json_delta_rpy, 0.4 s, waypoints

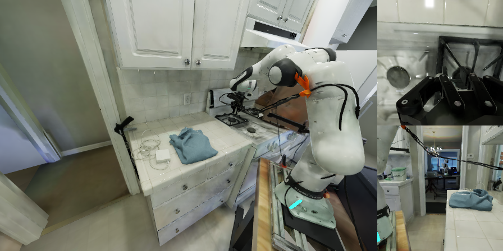R 410 -517 108, 2 -4 -100, 88 -48 4, 27. Camera 317 564 527, 40 -77 -50, -87 -49 6

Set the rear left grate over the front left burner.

{"arm": {"position": {"x": 47.1, "y": -91.5, "z": -49.5}, "rotation": {"roll": 2.5, "pitch": 1.3, "yaw": -4.3}}}
